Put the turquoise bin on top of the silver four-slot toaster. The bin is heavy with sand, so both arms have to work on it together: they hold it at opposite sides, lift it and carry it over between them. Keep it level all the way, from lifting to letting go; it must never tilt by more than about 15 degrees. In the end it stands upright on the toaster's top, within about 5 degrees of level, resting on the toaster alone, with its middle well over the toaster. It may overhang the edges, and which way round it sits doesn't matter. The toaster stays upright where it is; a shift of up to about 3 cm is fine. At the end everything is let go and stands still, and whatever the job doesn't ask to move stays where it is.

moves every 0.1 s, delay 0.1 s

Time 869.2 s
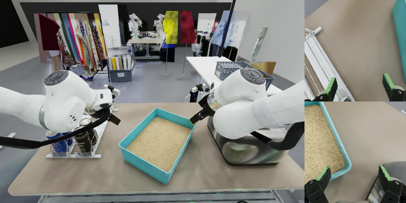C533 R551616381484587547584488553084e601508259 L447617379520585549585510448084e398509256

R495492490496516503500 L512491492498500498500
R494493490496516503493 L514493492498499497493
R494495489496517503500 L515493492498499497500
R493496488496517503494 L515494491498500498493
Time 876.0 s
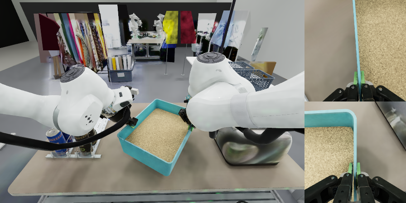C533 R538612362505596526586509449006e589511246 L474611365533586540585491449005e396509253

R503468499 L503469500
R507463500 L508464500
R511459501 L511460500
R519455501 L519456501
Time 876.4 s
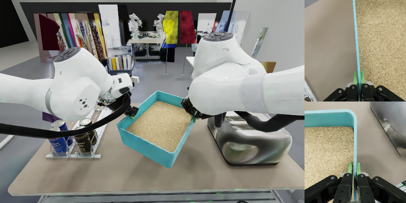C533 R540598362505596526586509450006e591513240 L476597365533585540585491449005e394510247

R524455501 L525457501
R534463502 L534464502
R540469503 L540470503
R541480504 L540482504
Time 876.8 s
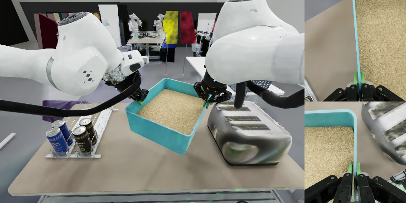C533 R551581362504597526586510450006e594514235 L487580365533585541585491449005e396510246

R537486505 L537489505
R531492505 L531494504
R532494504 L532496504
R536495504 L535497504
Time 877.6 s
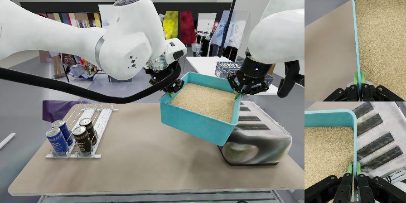C533 R580574365504597525586509450006e597516230 L516573367533585540585491449005e408509262

R533500504 L533502505
R534499505 L533502505
R529499505 L529502505
R531500504 L530502504
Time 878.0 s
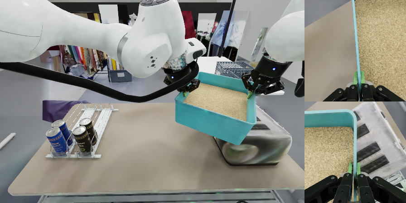C533 R595574366504597525586510450006e597516230 L532573369533585540585491449005e415511272

R531501504 L531502505
R527500504 L527502504
R530500504 L529503505
R530500505 L529502505
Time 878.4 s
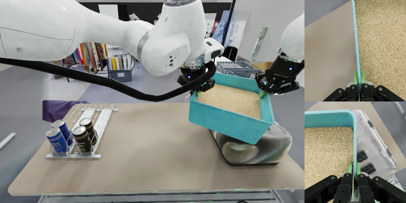C533 R605574366504597526586510450006e598516230 L542573369533585540585491449005e421514280

R525500504 L524502505
R528499504 L527503505
R528500505 L527503505
R534500505 L534502505
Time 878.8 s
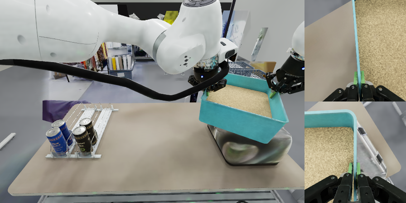C533 R616574367504597526586510450006e599515232 L552573370533585540585491449005e427518286

R537500504 L537504505
R532500505 L531505505
R528501505 L528504505
R526505505 L526509505
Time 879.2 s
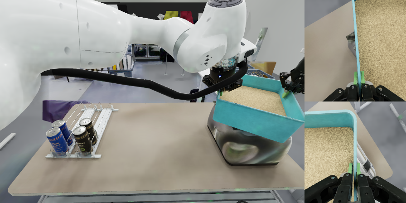C533 R630575369504597526586510450006e600514235 L566573371533585540585490449005e437526293

R523509504 L523513504
R516509503 L515514504
R507510503 L506514503
R502510502 L501514503
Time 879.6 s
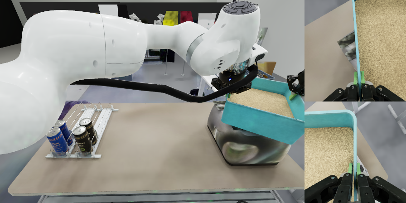C533 R638578369504597525586510450006e601512238 L574577372533586540585490449005e444532296

R501512501 L500516502
R501509501 L501513502
R502505502 L501511502
R501504502 L500510502
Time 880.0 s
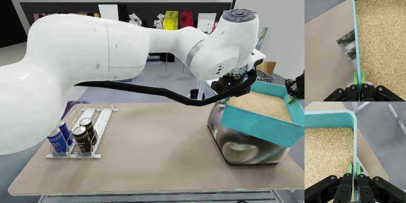C533 R638582369504597526586510450006e601512238 L575580372533586539586491449005e445533296

R501507502 L500512502
R500508501 L500513502
R500507501 L500512502
R500503502 L500509502
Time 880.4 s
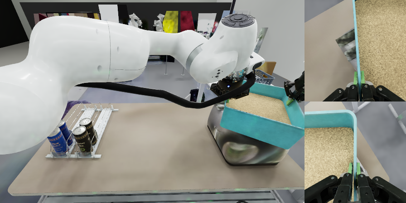C533 R638584370504597526586510450006e601512238 L575583372533586540586491449005e445533297

R500502502 L500507502
L500506502
L499506502
L500506502
L500506502
L500506501
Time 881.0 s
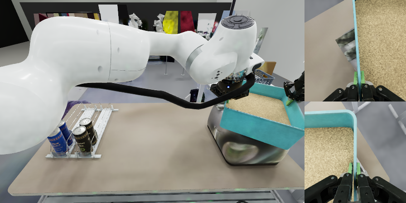C533 R638585370504596526586510450006e601512238 L575583373533586540586491449005e445533297

L500505501
L500504500
L500504500
L500503500
L500503500
L500503500
L500503500
L500502499
L500502499
L500502499
L500502499
L500502499
L500502499
R500502500500499500535 L500502500500500500535
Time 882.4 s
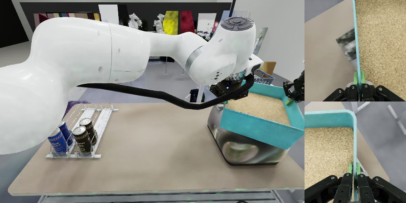C533 R638584370505596526586509449006e601512239 L575584373533586540586491449005e445533297

R500502500500499500535 L500502500500500500535
R500502500499499500533 L500503499500500500533
R499500498499500501523 L495512497498499503524
R499488496500500500513 L496497496499499501516
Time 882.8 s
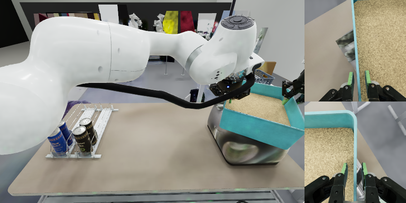C533 R639585371505596526586509450032e601512239 L575584373533585540585491449029e445533296

R499479494 L494483494499499500507
R498466491 L489470489
R497460490 L487465486
R498461491 L487468487
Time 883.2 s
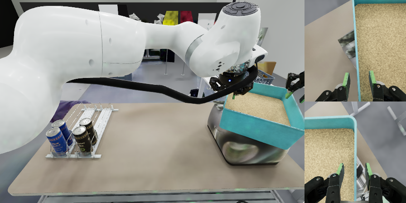C533 R638575368505596527586510450041e601513236 L573575370533585541586491450040e443530294

R498466491 L489473488
R499484495 L494488494
R499496498 L498499497
R500503500 L500505500
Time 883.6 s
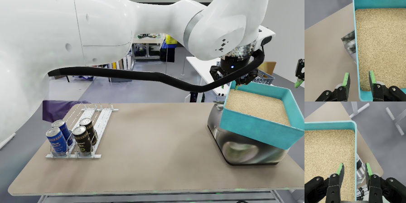C533 R638564366505596526586509450041e600514234 L569564367533585541586491450040e440526291

L500504500
L500502499
L500502499
L500502499
hold
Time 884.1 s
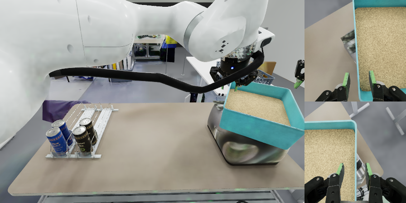C533 R638564366505596526586509450041e600514234 L569565367533586540586491450040e440527291

hold
hold
hold
hold
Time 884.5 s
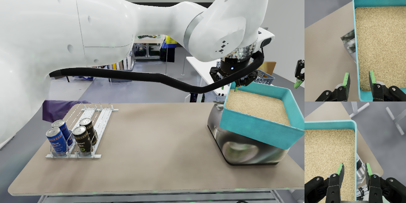C533 R638564366505596526586509450041e600514234 L569565366533586540586491450040e440527291

hold
hold
hold
hold
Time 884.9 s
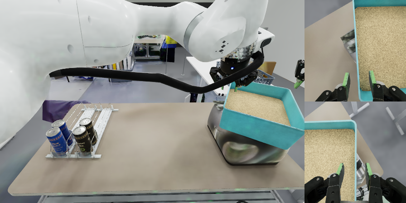C533 R638564366505596526586509450041e600514234 L569566366533586540586491450040e440527291

hold
hold
hold
hold
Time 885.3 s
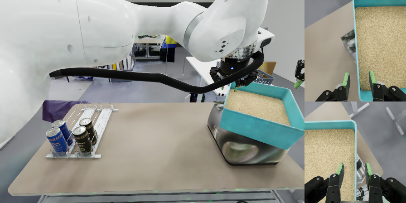C533 R638564366505596526586509450041e600514234 L569566366533586540586491450040e440527291

done
